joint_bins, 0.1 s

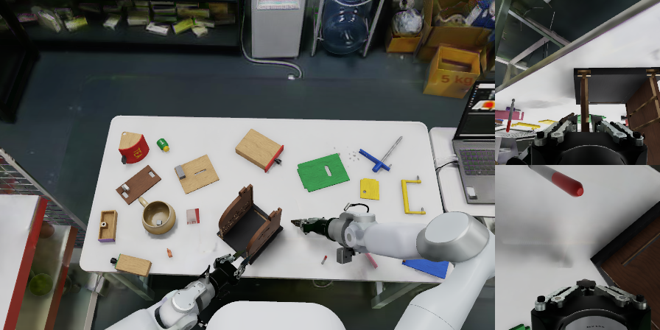R joints -146 -54 56 87 -46 -8 18, 518 -122 37, 37 60 -71, -35 80 49, 0. L joints 62 -42 19 -117 144 -16 14, 394 21 86, 66 -56 -50, 65 76 1, 20. Camera 48 -13 1338, 46 3 -89, 3 -100 -2

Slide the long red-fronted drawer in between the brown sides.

128 128 128 128 128 128 128 0 129 130 128 126 128 129 128 56
